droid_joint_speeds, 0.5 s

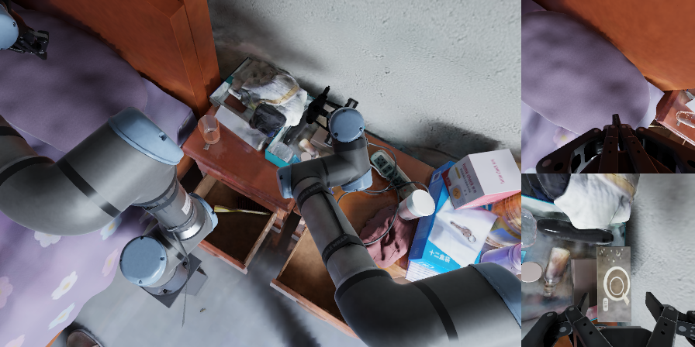R joints -42 -117 -97 -29 73 -48, 646 88 146, 52 13 -85, 85 -1 52, 88. L joints -10 -92 -85 -85 80 43, 272 806 362, 20 11 -97, 58 -81 3, 0. Camera 65 1 1072, 31 20 -93, 54 -84 0

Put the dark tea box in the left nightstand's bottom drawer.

[-0.05, -0.25, 0.10, 0.17, 0.02, -0.04, 0.00, 0.00, 0.00, 0.00, 0.00, 0.00, 0.00, 1.00]
